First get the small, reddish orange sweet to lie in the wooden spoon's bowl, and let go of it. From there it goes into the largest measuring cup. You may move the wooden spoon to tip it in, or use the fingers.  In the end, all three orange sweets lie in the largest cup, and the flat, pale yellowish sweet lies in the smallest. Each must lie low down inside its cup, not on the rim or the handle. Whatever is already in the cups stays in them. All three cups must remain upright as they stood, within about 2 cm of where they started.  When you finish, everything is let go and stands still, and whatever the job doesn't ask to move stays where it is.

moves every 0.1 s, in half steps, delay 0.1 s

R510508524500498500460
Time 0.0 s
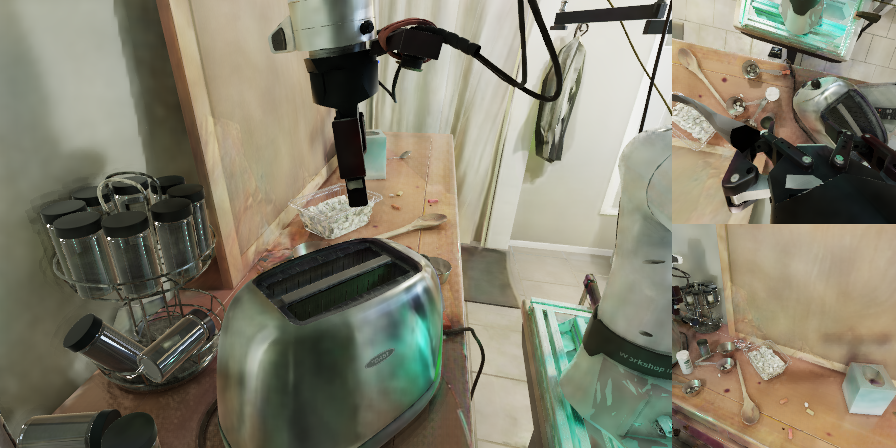C525 R507545368516599502495503400088e614456349

R521514549500496503460
R533522575500496503460
R538524592500494506460
R543524596501494507464
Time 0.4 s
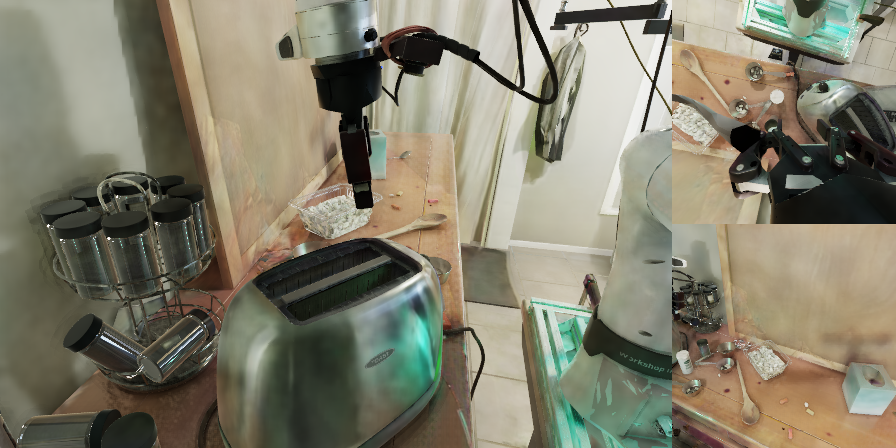C525 R511548375517599501495502400054e615456349

R536516575501494507474
R536516572503494508485
R536516575503492508495
R540520585503492508500
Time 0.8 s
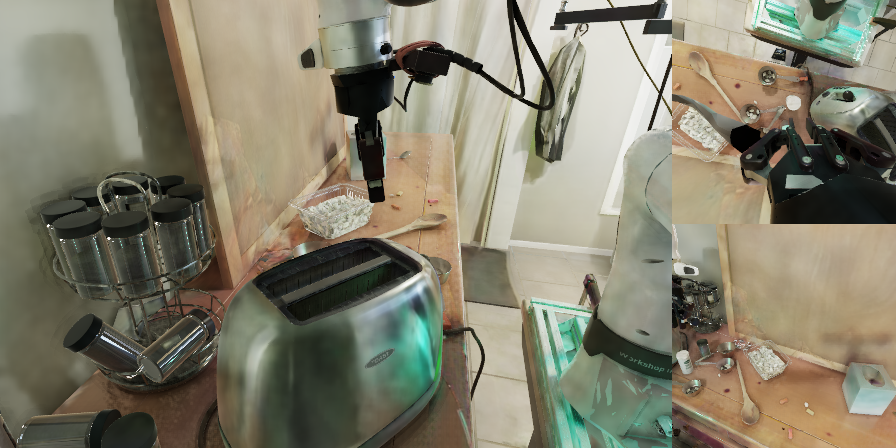C525 R516551386516599500496501400029e617457350

R534516571504494507500
R534516573504494507500
R534518576504492507500
R537520585503492508500
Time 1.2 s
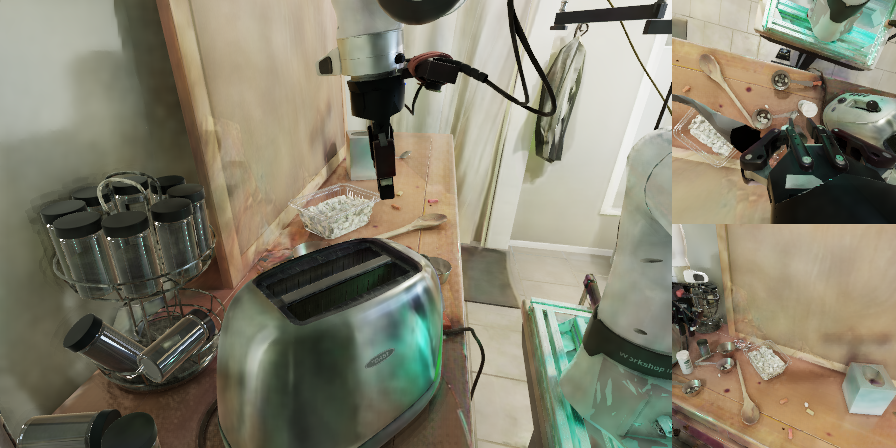C525 R520554397515599501498501400029e618457350

R531516571501492507500
R533516572501494507500
R534518576503492506500
R536522586504492507500
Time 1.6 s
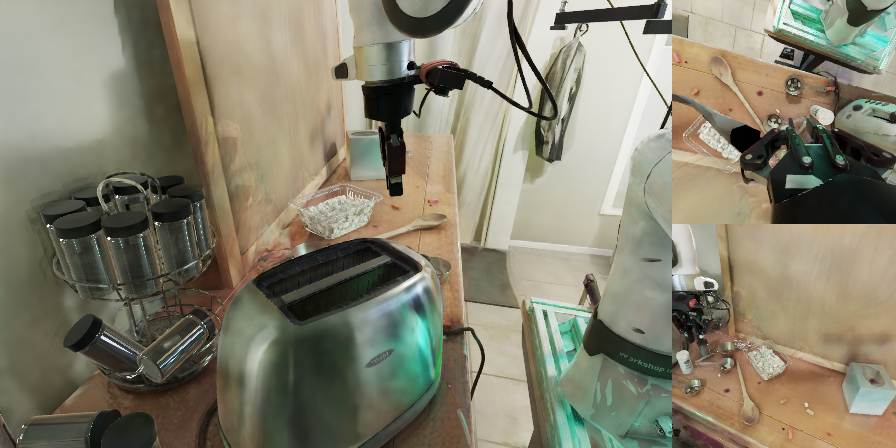C525 R525557406513599500499500400029e618457351

R530518572503494506500
R530520575503494506500
R530522581504492504500
R533526589504492504500
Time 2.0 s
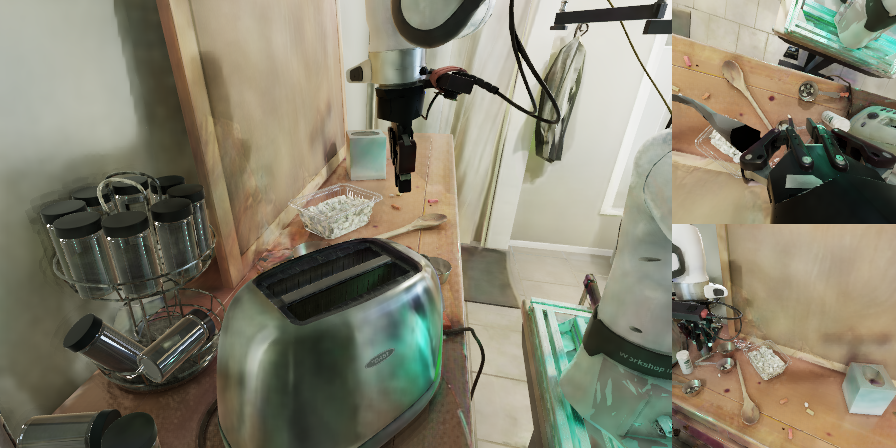C525 R531560418511599500501500400029e618457352

R527524575503494503500
R528524576503494503500
R529524582503492503500
R531524593503492503500
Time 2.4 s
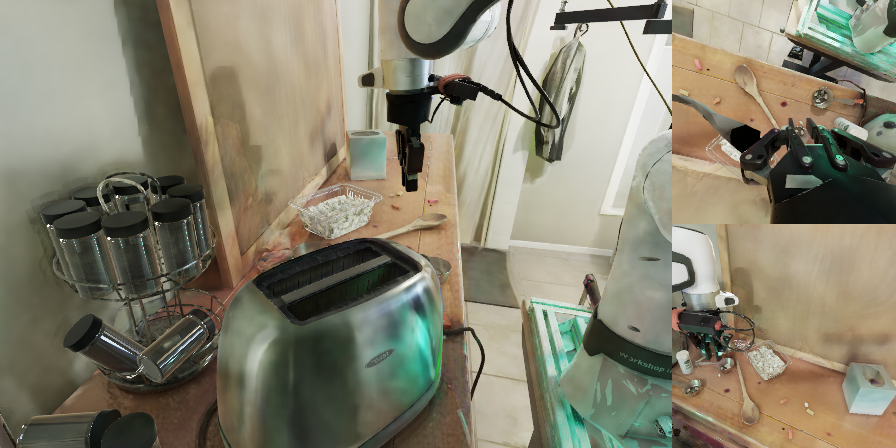C525 R536564427509600500503500400029e616456354

R526518582503494503500
R527518586503494503500
R527518589504492501500
R531520599504492501500
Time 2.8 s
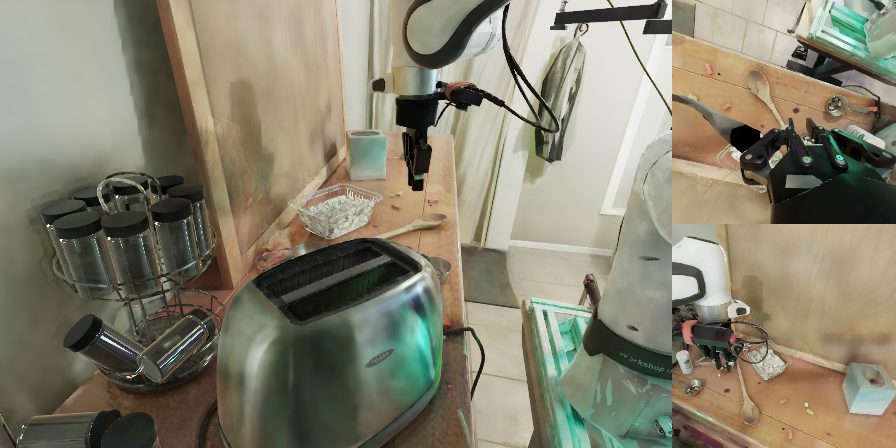C525 R540567438507600500504500400029e613456357

R526516585503494500500
R529518588503494500500
R527520592503494500500
R529522599503494503500
